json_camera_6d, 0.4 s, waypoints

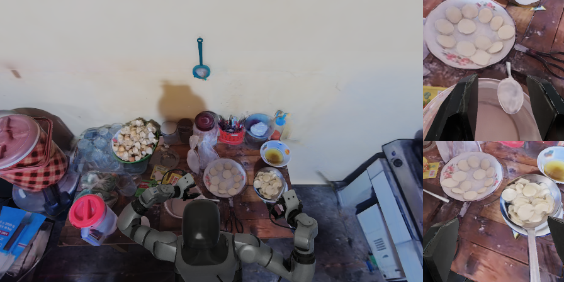R 258 233 974, -35 -30 89, 92 -31 25, 80. L -66 214 1084, 73 6 68, 46 69 -56, 44. Camera 1190, 1 -55 -83
{"right": {"position": [0.258, 0.233, 0.974], "rotation": [-0.201, -0.901, -0.384, 0.915, -0.313, 0.255], "gripper": 0.080}, "left": {"position": [-0.066, 0.214, 1.084], "rotation": [0.502, -0.723, -0.475, 0.458, 0.688, -0.563], "gripper": 0.044}}

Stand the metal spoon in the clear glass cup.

{"right": {"position": [0.258, 0.233, 0.974], "rotation": [-0.201, -0.901, -0.384, 0.915, -0.313, 0.255], "gripper": 0.080}, "left": {"position": [-0.033, 0.234, 1.108], "rotation": [0.848, -0.465, -0.253, 0.286, 0.805, -0.519], "gripper": 0.039}}
